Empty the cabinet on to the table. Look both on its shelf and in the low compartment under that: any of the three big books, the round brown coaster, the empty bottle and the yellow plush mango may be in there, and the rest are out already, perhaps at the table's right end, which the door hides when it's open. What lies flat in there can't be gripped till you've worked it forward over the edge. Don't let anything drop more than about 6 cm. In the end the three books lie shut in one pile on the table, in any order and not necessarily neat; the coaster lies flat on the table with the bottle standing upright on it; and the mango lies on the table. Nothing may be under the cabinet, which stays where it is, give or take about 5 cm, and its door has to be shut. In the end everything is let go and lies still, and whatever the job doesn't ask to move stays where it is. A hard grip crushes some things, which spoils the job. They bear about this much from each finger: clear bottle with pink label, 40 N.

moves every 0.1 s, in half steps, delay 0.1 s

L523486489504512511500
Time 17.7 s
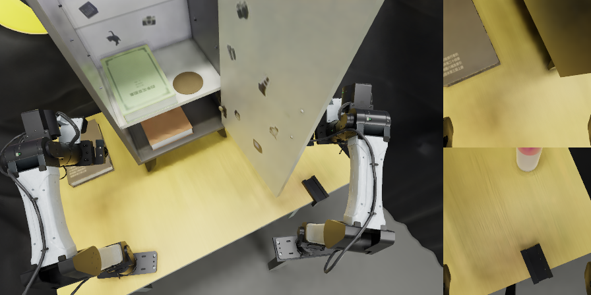C560 R575670357495589545600502507098 L399666343496587550600500508098

L546472478506524520500
L562460469510534529500
L561454465513536534500
L552458477512534538495
L547462492512532538495
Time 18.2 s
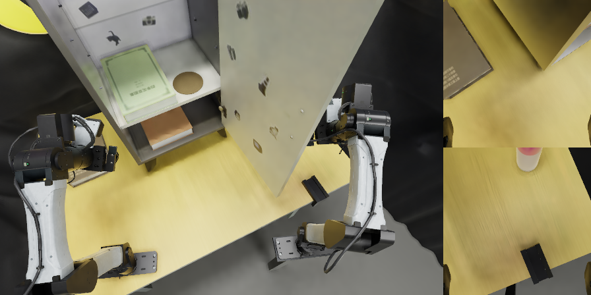C560 R575670357495589545600502507098 L410662340496584554599512489098

L550464507514532538495
L550464515514532536500
L556464523517534535500
L558464532519534535500
L562468543521532535495
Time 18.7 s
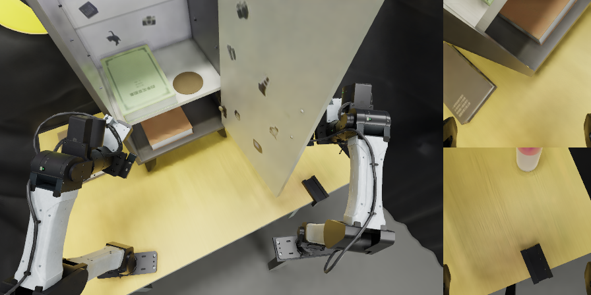C560 R575670357495589545600502507098 L426657340496580560586534461092

L564466553523530536495
L541468546520520527500
L539468554523516526500
L542468559522518528500
L542468557523516526500
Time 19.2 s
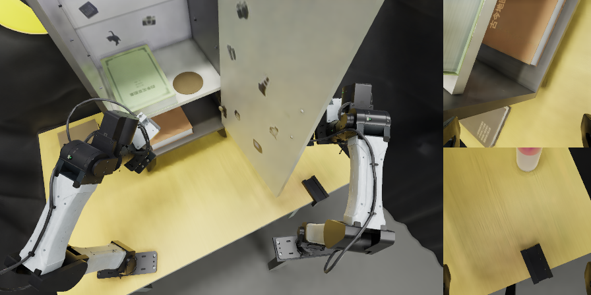C560 R575670357495589545600502507098 L437656346495575566571549449088

L553472563522518528500
L552472567522516528500
L549470562523514526500
L552472567524514528500
L554474568524514530500
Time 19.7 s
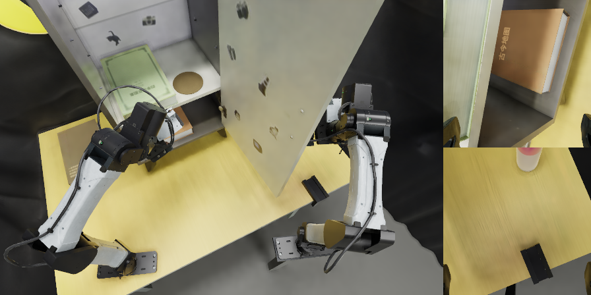C560 R575670357495589545600502507098 L448656357492570571553564444088

L551470563525512526500
L555474564524512528500
L559474565524512528500
L556472560525512526500
L560478559523512526500
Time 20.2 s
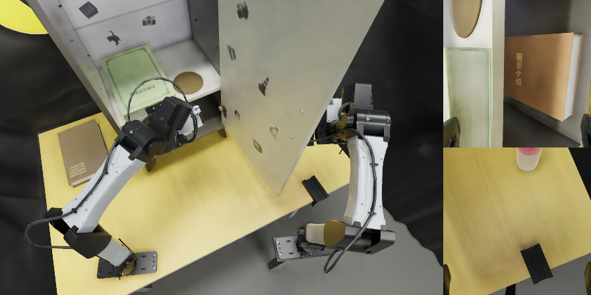C560 R575670357495589545600502507098 L461657368488561579532577445088

L560482553521510525500
L561480549520508521500
L541480536517504514500
L532482530516504512500
L527480525516502512500
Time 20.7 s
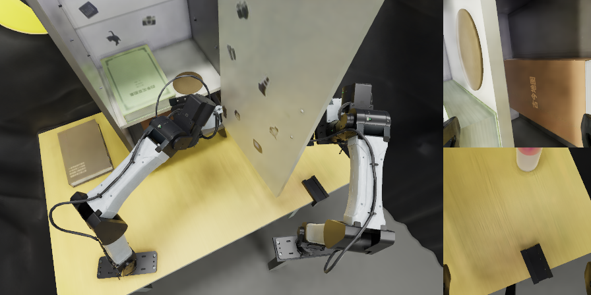C560 R575670357495589545600502507098 L471658375486555582517583447088

L531482526514502509500
L532486524512502509500
L526488522511502507500
L522484519511500505500
L521482517511500505500
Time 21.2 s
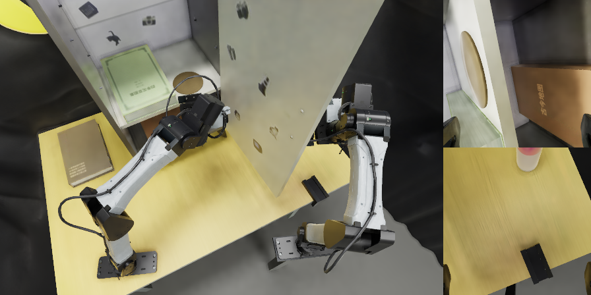C560 R575670357495589545600502507098 L475659378485552584509585449088

L523482517512500503500
L521486517511500505500
L517486514512500503500
L514484511510498500500
L508484510509498498500
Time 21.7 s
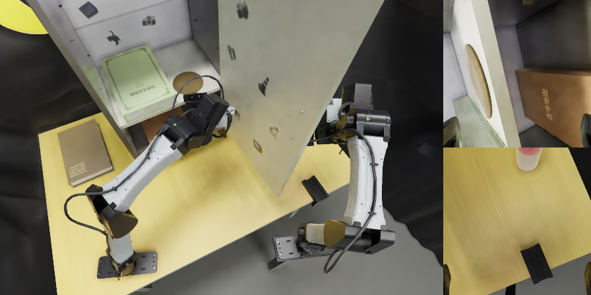C560 R575670357495589545600502507098 L478659380485550586506587451088

L506486508508498500500
L506486508509498498500
L506486508509498498500
L505490507506498499500
L503494505
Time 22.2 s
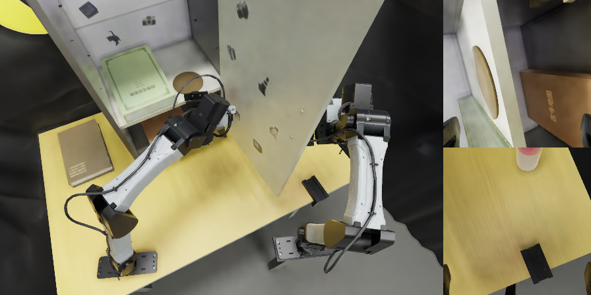C560 R575670357495589545600502507098 L479658380485547587506588453088

L502496502
L502496500
L500496500
hold
hold
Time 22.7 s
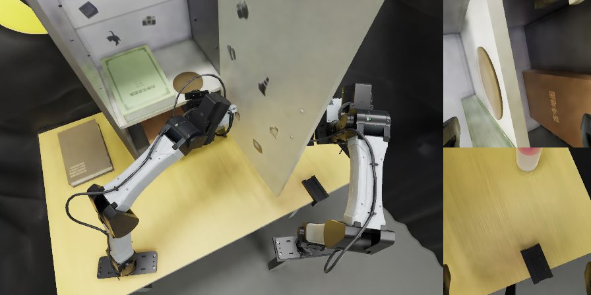C560 R575670357495589545600502507098 L479657381485546587506589454088

hold
L494512525500500498504
L488524551
L484538572500502498508
L479552585498504500506
L478556579496506499505
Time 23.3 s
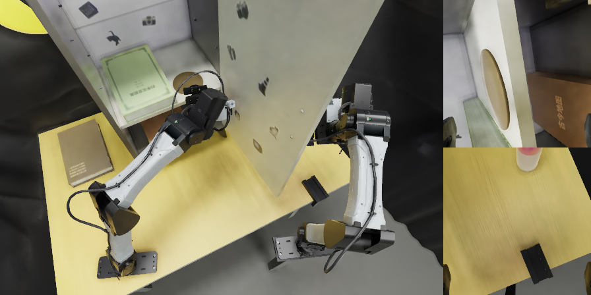C560 R575670357495589545600502507098 L477658387484544588507590456095

L484550572496508499500
L488538553496506499500
L490530537496504499500
L496534520494504501500
L498538508491506502500
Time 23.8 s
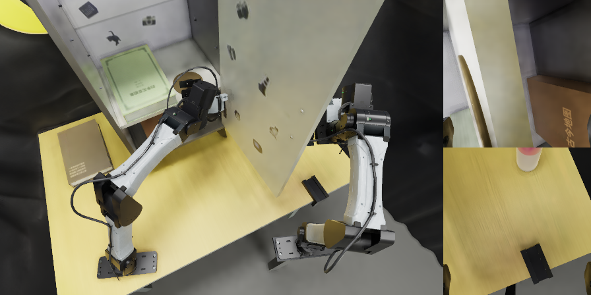C560 R575670357495589545600502507098 L473665398484545588506589455098

L498552502485506503500
L497566497480506506500
L495572493478506507500
L494582490475506511500
L500580484475508511500
